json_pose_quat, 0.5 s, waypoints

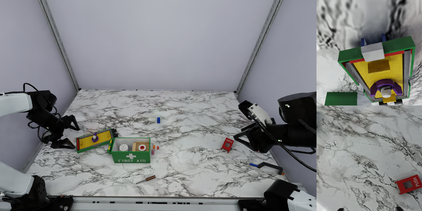R 161 -283 237, 57 44 -69, 61 -79 -1, 44. L 249 362 92, 12 -41 -90, 98 18 5, 94. Camera -175 -1 643, 76 0 -65, 1 -100 1
{"right": {"position": [0.161, -0.283, 0.237], "rotation": [0.128, -0.872, -0.294, -0.370], "gripper": 0.044}, "left": {"position": [0.249, 0.362, 0.092], "rotation": [0.183, 0.629, 0.746, -0.122], "gripper": 0.094}}

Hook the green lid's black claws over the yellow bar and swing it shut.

{"right": {"position": [0.161, -0.283, 0.236], "rotation": [0.128, -0.872, -0.294, -0.369]}, "left": {"position": [0.253, 0.380, 0.076], "rotation": [0.215, 0.537, 0.804, -0.138], "gripper": 0.095}}
